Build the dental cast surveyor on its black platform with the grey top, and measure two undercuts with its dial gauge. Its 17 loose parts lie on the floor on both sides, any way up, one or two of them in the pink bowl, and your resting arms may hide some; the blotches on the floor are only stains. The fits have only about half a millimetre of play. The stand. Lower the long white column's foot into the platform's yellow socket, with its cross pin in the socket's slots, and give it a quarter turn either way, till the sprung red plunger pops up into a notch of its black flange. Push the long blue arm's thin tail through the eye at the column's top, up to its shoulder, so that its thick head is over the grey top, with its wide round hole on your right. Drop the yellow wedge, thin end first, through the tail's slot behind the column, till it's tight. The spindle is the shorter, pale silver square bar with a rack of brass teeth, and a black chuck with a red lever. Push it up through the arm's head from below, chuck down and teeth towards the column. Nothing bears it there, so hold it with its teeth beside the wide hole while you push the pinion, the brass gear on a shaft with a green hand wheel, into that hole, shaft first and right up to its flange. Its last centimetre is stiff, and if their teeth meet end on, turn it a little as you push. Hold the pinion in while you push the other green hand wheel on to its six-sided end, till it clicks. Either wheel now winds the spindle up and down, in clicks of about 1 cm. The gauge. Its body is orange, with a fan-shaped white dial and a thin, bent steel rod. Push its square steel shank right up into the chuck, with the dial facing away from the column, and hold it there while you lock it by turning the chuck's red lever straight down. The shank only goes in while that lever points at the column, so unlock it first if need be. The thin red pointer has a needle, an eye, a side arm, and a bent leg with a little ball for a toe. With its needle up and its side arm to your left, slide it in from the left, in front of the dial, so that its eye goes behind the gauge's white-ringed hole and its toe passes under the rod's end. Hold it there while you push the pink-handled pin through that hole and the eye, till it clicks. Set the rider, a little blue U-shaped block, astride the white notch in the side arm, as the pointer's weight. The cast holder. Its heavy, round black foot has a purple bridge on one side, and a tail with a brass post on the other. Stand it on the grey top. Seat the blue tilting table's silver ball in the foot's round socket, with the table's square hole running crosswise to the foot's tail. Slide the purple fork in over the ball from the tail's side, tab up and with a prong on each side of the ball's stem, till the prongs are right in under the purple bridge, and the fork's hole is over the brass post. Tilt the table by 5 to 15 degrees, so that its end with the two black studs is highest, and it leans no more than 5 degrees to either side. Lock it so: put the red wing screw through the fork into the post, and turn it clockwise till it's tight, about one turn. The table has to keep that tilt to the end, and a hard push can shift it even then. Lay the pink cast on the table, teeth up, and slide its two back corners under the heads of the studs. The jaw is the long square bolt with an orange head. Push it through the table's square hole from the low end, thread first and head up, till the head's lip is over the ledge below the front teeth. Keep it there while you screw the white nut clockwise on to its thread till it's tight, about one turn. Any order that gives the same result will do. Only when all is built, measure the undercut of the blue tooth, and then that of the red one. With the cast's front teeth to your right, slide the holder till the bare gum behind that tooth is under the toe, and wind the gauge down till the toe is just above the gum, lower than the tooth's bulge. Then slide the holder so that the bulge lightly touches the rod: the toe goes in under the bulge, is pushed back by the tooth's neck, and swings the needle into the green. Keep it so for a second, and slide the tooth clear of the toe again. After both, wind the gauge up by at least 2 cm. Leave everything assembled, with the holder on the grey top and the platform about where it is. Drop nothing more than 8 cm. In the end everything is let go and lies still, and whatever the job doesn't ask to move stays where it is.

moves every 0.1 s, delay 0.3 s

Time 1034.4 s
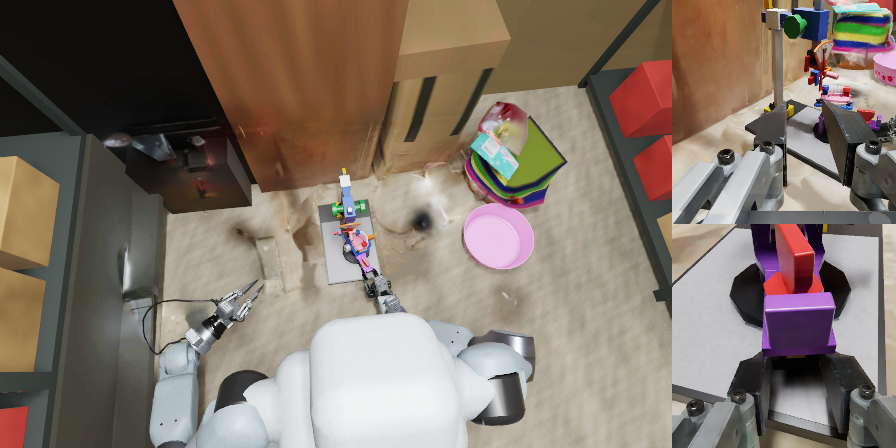C570 R519863339461546580590500543030e604761257 L438797311566512574575500434022e409740186

R497504496499504499490
R497503496499503499490
R499504496e495503497 Le500500500
R497504496499504499490e491504496
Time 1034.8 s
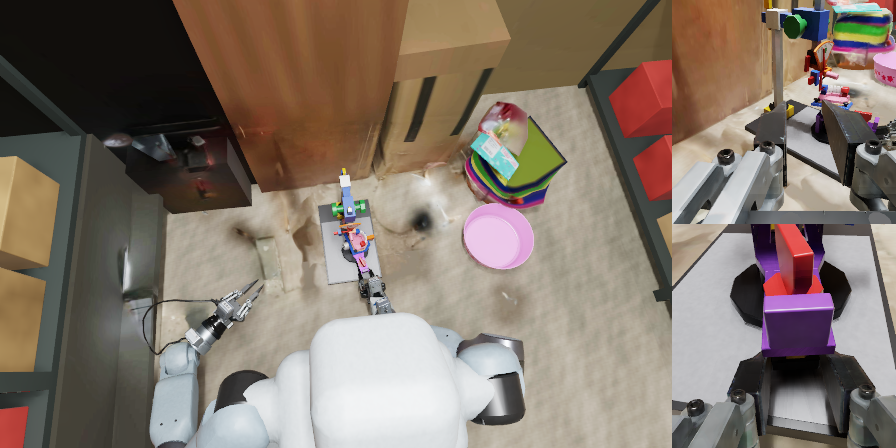C570 R516863339470546584594500534030e599764255 L438797311566512574575500434022e409740186

R499504496e494502502 Le500500500
R498504496500504499490
R499504496e495501505 Le500500500
R498504496499503499490
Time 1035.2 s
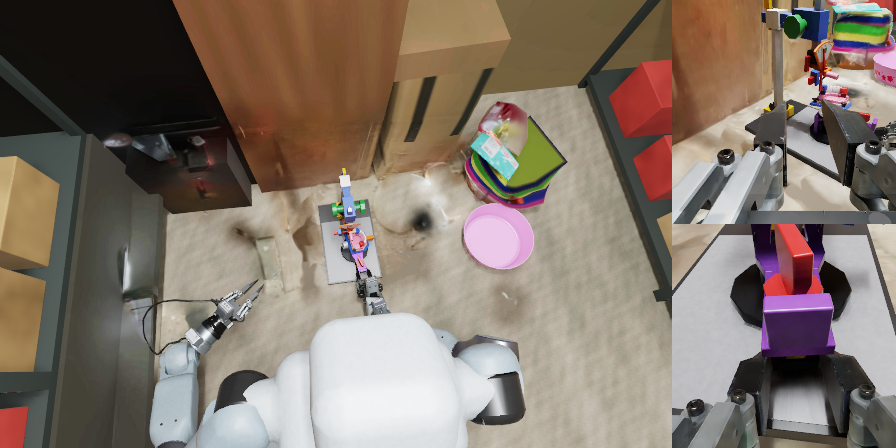C570 R514863339474546585596500529030e596766254 L438797311566512574575500434022e409740186

R499504496
R500504496
R501504496
R501504496
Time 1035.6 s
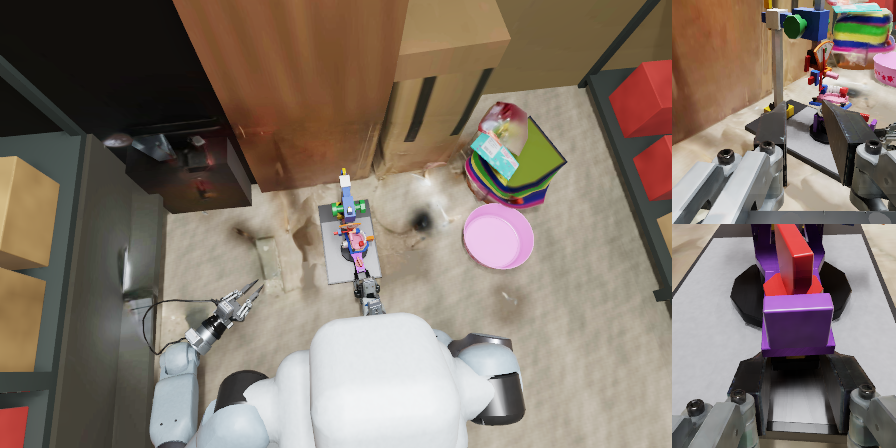C570 R513863339478546586597501524030e593766256 L438797311566512574575500434022e409740186

R501504496
R501504496
R501503497
R501502497
